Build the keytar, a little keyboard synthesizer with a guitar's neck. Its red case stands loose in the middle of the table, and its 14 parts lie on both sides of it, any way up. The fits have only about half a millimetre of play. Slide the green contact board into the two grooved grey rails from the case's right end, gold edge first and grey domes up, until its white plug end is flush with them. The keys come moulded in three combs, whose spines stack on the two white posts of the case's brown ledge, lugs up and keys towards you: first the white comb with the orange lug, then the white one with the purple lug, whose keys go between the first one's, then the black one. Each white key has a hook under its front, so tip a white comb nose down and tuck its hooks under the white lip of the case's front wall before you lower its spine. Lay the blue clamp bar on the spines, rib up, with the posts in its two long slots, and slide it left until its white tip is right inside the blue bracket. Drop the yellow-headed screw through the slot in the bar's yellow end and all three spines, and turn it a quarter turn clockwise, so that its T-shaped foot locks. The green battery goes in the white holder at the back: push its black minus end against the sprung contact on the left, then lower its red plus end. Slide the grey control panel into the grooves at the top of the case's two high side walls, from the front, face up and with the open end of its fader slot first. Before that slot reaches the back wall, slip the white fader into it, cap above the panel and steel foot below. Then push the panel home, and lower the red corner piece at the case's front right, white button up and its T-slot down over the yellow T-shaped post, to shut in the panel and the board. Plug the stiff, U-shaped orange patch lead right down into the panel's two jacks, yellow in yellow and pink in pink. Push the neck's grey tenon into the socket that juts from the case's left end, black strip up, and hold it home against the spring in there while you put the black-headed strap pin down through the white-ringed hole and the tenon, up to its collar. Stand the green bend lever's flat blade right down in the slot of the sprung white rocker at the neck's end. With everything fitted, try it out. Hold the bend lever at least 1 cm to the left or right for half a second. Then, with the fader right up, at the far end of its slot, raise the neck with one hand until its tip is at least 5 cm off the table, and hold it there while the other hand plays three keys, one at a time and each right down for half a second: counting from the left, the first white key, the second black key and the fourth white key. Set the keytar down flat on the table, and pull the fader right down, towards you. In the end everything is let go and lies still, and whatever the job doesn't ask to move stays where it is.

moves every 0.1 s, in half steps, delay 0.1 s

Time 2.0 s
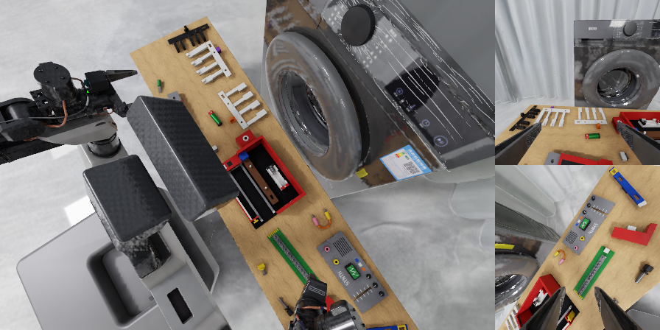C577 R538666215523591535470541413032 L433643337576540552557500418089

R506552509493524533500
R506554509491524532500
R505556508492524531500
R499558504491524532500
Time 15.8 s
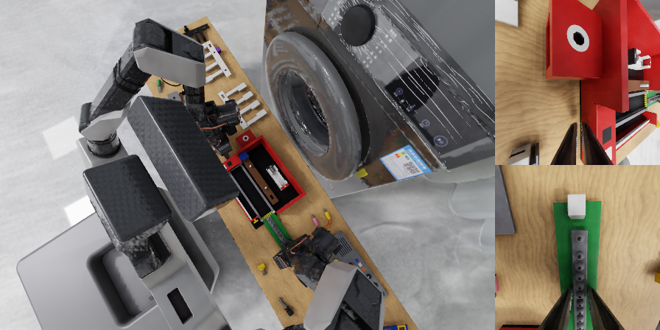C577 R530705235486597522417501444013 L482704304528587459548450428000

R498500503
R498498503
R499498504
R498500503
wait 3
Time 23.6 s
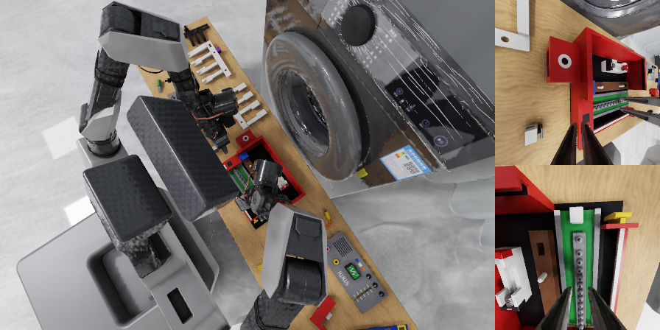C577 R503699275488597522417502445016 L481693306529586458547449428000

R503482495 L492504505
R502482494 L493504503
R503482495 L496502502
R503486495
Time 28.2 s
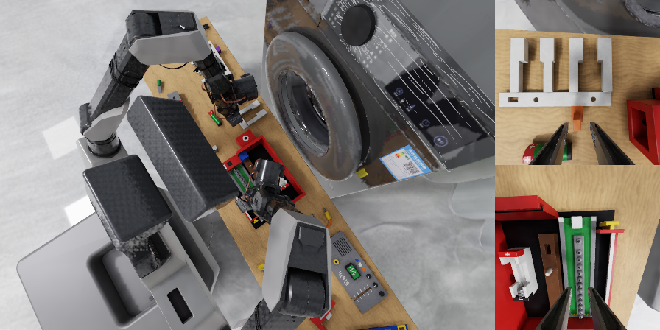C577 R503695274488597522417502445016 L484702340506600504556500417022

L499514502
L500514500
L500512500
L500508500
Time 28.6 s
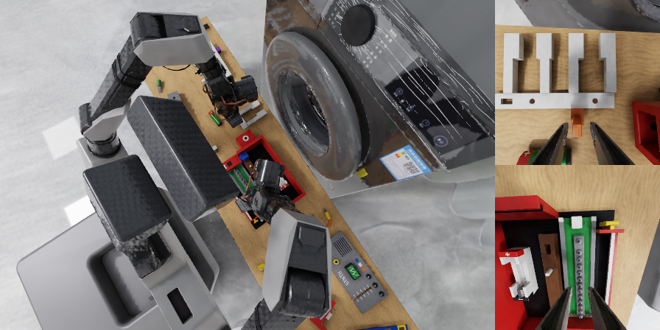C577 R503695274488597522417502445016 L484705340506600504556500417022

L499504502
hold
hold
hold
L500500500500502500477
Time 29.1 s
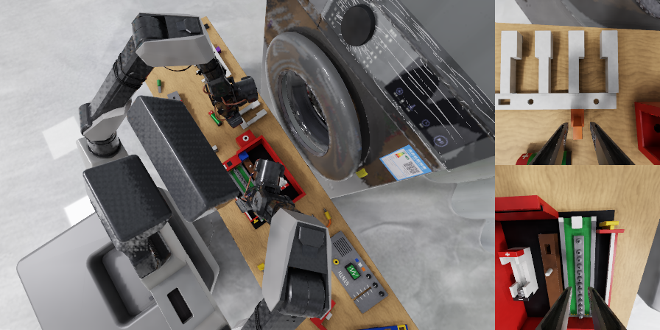C577 R503695274488597522417502445016 L484705340506600504556500417022

L498500499500502500477
L498500499500500500489
L498500499500500500491
L500500500500500500491
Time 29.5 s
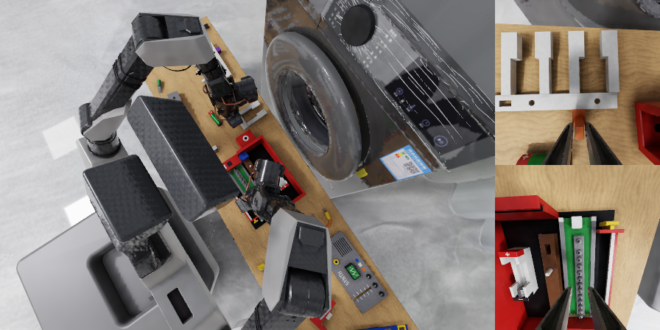C577 R503695274488597522417502445016 L484705340506600504555500417009

L498500499500500500491
hold
hold
hold
hold
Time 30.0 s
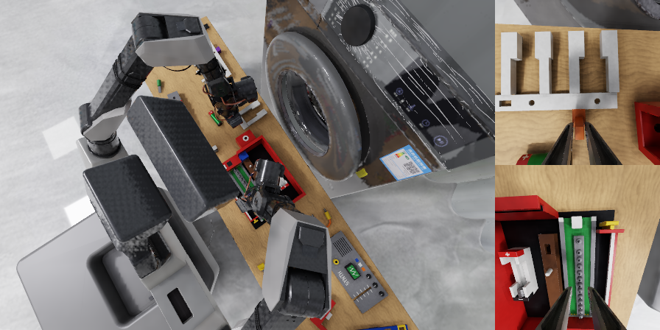C577 R503695274488597522417502445016 L484705340507600505555500417009

R510490488498492499500 L497470498
R520480477499484497500 L493440496
R529472471499482497500 L497418498
R522478481501488498500 L506440499
R527484477499482497500 L509442494502510497491
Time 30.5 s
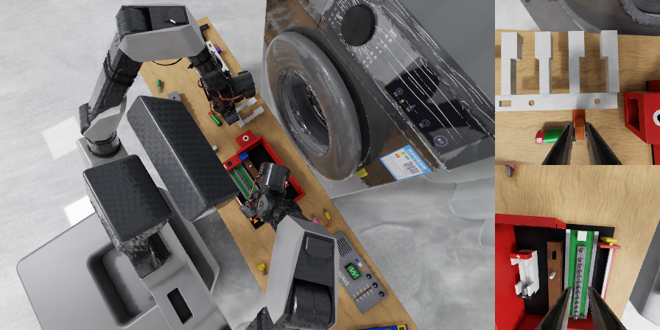C577 R507691269488597520424503435016 L482695340506600504556500417009

R533486464499472494500 L504434486501518498491
R531490468498480496500 L508442488501514496491
R534484467499478497500 L516462487503522495491
R538482460499468494500 L516480479504534498491
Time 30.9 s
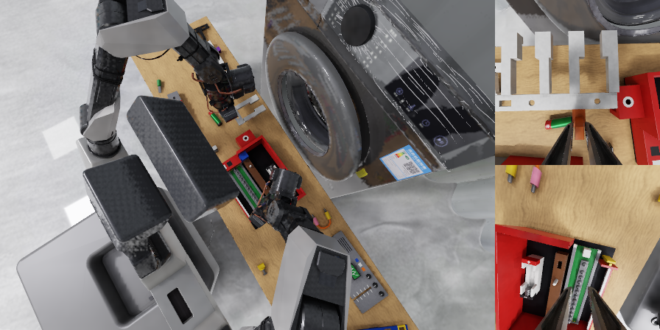C577 R512689263487598516438505421016 L482686337505600504545501411009

R546480451498466492500 L519486472503538499491
R546480451500466493500 L518488473503538499491
R547480450499466494500 L520490473503540499491
R547480450497466493500 L519490472503540499491
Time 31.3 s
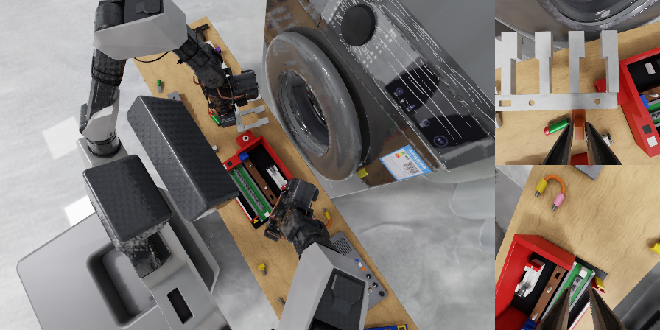C577 R520686254488599511463506407016 L484684332506600504518503402009

R546478451497466493500 L519490472503538499491
R546478451497466493500 L518490473503538499491
R546480451500466493500 L519492474503538499491
R548480452500466493500 L520492473503538499491
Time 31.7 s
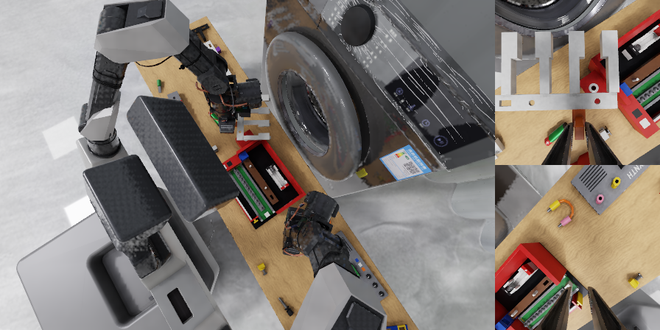C577 R529682244491599507490506401016 L486683327506600505491505401009

R547480450497468493500 L520492473503540499491
R546480451497468493500 L519492474503540499491
R548480452500466493500 L519492474503538499491
R548478452500466493500 L519492474502538501491
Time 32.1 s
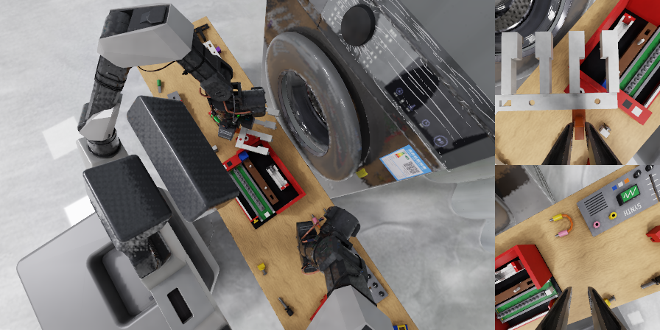C577 R537679234494600503519504402016 L489682323506600505463507407009

R546478451498468492500 L520492473502538501491
R546478451498466492500 L521492475503538499491
R548480452498466492500 L519492474503538499491
R548480452498468492500 L519492474503538499491
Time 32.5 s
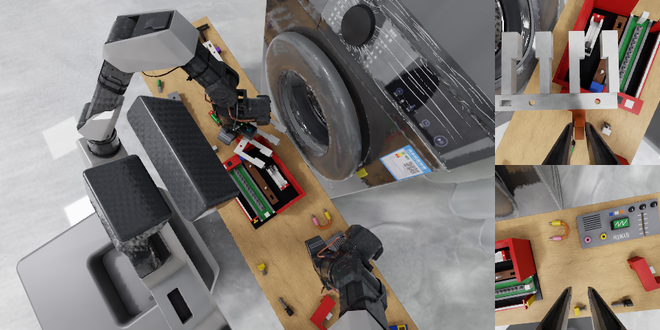C577 R546675224498600500545501411016 L492681318506600505439508421009

R529486471501484496500 L520492473501538498491
R512494489 L521494475501538498491
R504498498 L520494477503538499491
L520494477503538499491
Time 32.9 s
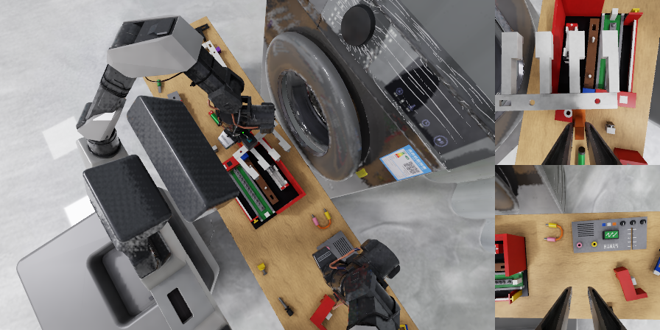C577 R550673221500600500551500414016 L495680314507600505419509441009

L521494475503540499491
L521494475503538499491
L521494475502538501491
L521494475502538501491
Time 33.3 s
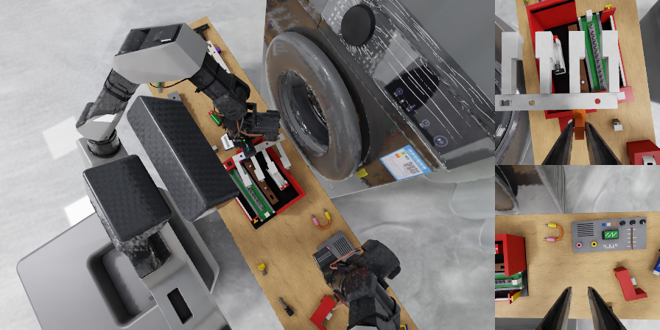C577 R550673221500600500551500414016 L498680310507600505407509463009

L521496478503538499491
L521496478501538498491
L520496477501538498491
L520496477503538499491
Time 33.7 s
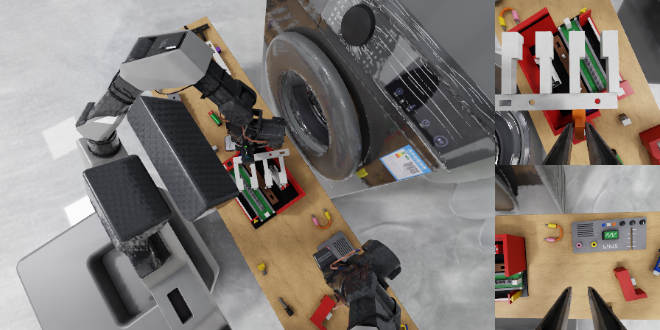C577 R550673221500600500551500414016 L501680306508600505401508491009

L520496477502538501491
L521496478502538501491
L523496479503538499491
L521496478503538499491
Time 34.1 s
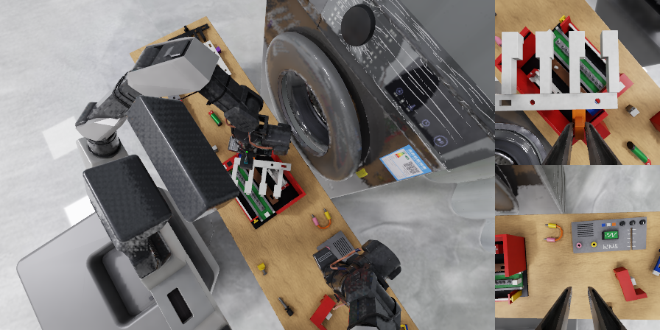C577 R550673221500600500551500414016 L505679302508600505403507522009

L521496478502536501491
L521496478500536500491
L523498479501538498491
L520498480503538499491
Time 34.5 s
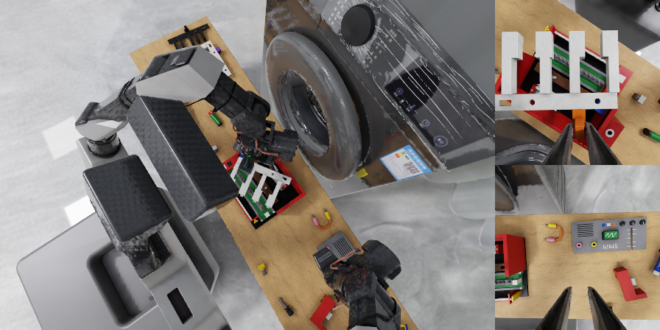C577 R550673221500600500551500414016 L508679299508600505411505545009

L520498480503538499491
L521498478502538501491
L520498480502538501491
L523498479501538498491
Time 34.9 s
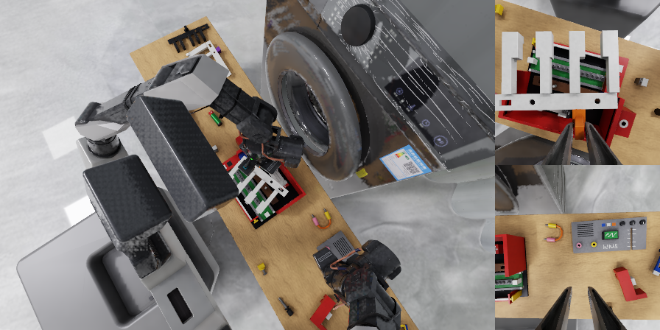C577 R550673221500600500551500414016 L511679296508600504427503568009

L514506490501526498491
L507512497500514500491
L502512504500508500491
L504512505501506498491
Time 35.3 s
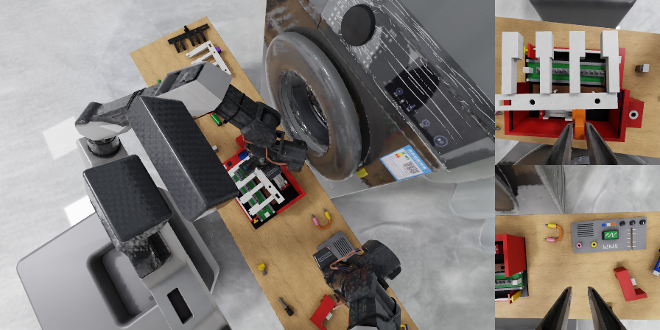C577 R550673221500600500551500414016 L513681294508600504440502580009

L503514507500506500491
L503512507500508500491
L504510505
L503504502
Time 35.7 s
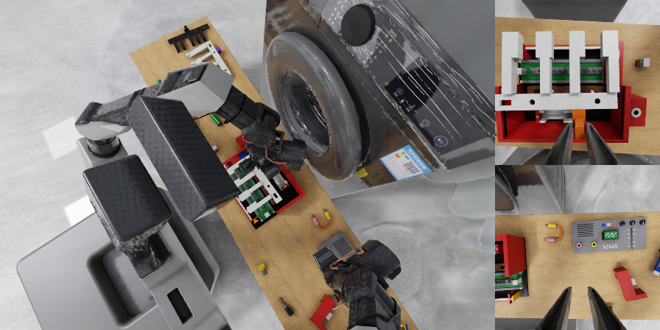C577 R550673221500600500551500414016 L513684295508600504444501583009

hold
hold
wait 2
L503514502
L504526505
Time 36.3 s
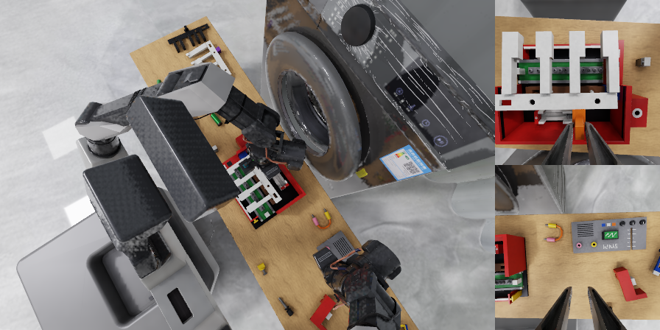C577 R550673221500600500551500414016 L514684295509600504444502583009

L500526507501500503491
L499524504
L501518503
L503516502
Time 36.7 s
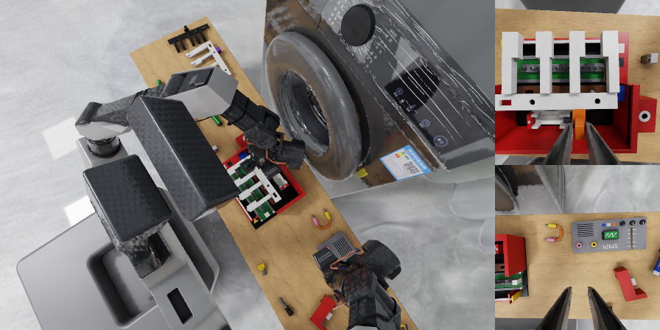C577 R550673221500600500551500414016 L513690296507600504445501583009

L503514502
L500510500
L497512501
L498514499
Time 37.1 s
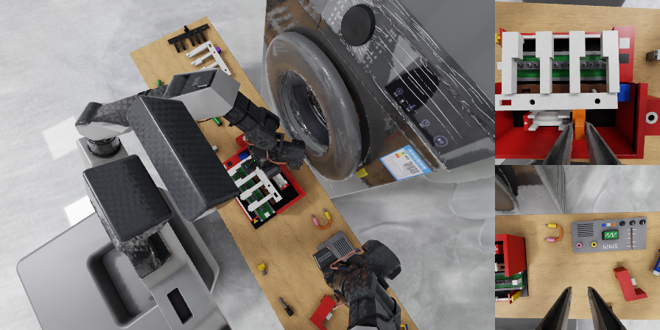C577 R550673221500600500551500414016 L514692297508600504444501583009

L500510500
hold
hold
hold
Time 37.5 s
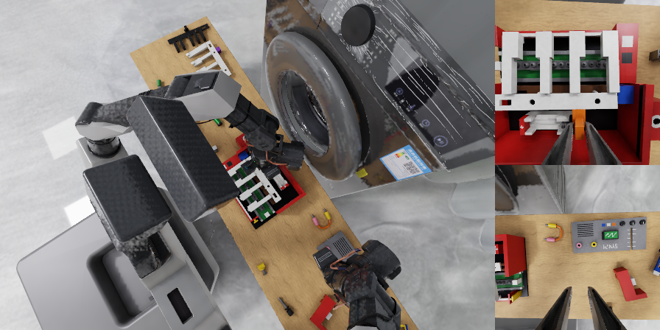C577 R550673221500600500551500414016 L514693297507600504444501583009

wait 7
L498498499504500498491
L497498498505500496491
L494496498508500491491
L496494495509500487491
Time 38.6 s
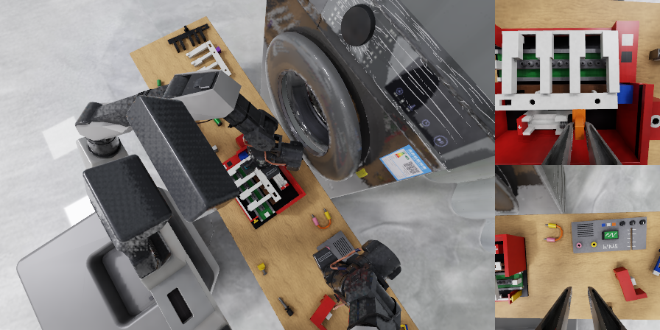C577 R550673221500600500551500414015 L514693297509599506444500583009

L493492493509502487491
L494494494510502488491
L491496492506502494491
L488500490
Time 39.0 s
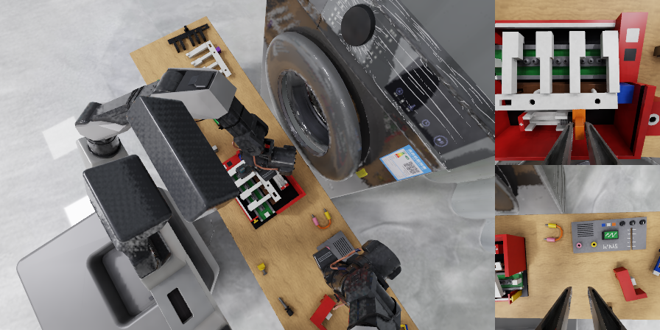C577 R550673221500600500551500414015 L513693297517598512444499583009

L493504496498500503491
L498508499497500505491
L500510500496500507491
L499510502497498508491
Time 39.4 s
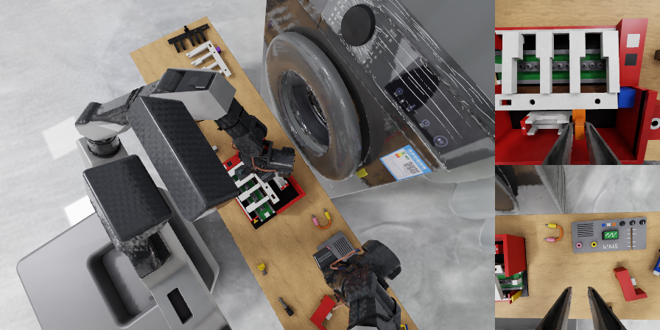C577 R550673221500600500551500414015 L512693296516598510445500583009

L499510502498498506491
L500508500498500503491
L499508502497500505491
L499508502
